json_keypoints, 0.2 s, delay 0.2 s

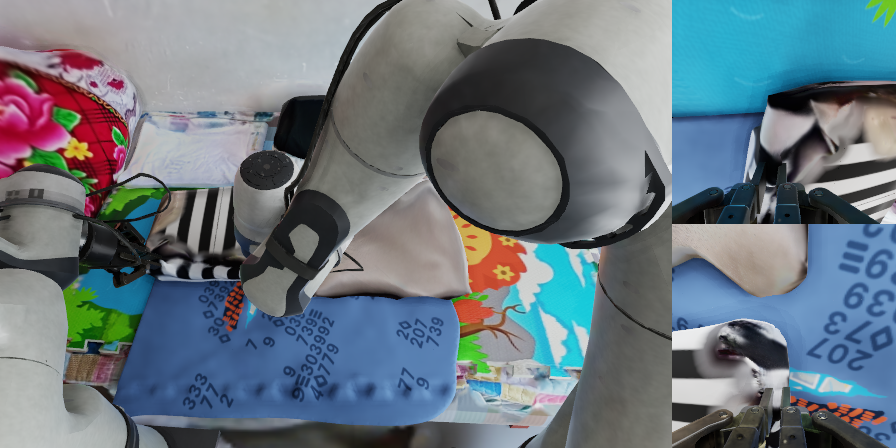R 357 149 78, 22 18 -96, -98 0 -22, 10. L 372 374 71, 40 -40 -82, 91 25 33, 13. Camera -141 -28 772, 68 4 -74, 6 -100 1
{"right": {"points": [331.4, 127.0, 193.3, 372.0, 148.6, 81.4, 342.7, 148.6, 74.8]}, "left": {"points": [324.1, 422.3, 169.4, 387.5, 378.3, 76.1, 357.1, 370.1, 65.2]}}

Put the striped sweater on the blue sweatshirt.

{"right": {"points": [332.2, 129.1, 176.4, 367.4, 150.7, 63.3, 347.7, 150.8, 59.0]}, "left": {"points": [321.5, 424.4, 158.0, 379.2, 378.1, 63.0, 360.9, 373.8, 56.1]}}
